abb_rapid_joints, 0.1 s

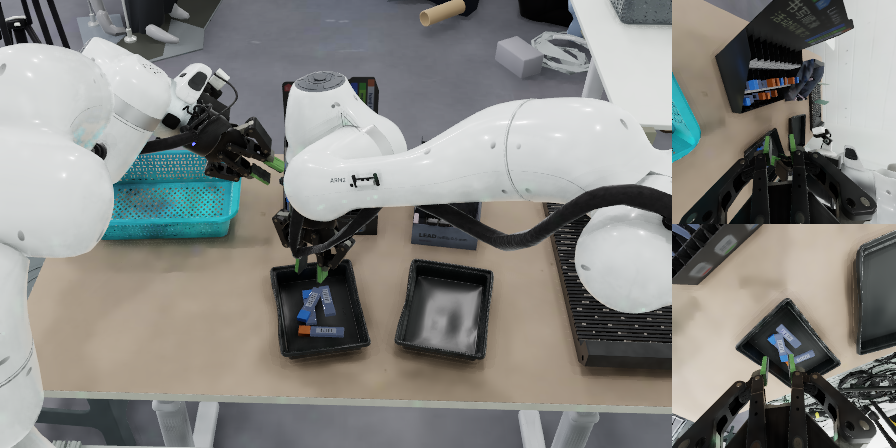R joints 41 29 8 -89 -1 119 79, 454 115 81, -3 5 -100, -48 -88 -3, 29. L joints -38 7 33 -117 -62 117 30, 582 188 179, 9 -76 -65, -7 -65 75, 27. Camera -405 53 968, 74 2 -68, 3 -100 0
T_ROB_R: MoveAbsJ [41.3,28.6,8.4,-89.3,-0.6,118.6,78.9], vmax, fine, tool0;
T_ROB_R: g_MoveTo 29.4;
T_ROB_L: MoveAbsJ [-37.7,7.3,32.7,-117.4,-61.5,117.4,30.4], vmax, fine, tool0;
T_ROB_L: g_MoveTo 26.9;

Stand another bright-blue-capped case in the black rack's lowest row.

T_ROB_R: MoveAbsJ [41.6,28.8,8.6,-89.2,-1.9,118.2,76.6], vmax, fine, tool0;
T_ROB_R: g_MoveTo 30.3;
T_ROB_L: MoveAbsJ [-36.5,8.1,33.0,-117.3,-64.2,113.8,32.6], vmax, fine, tool0;
T_ROB_L: g_MoveTo 26.6;
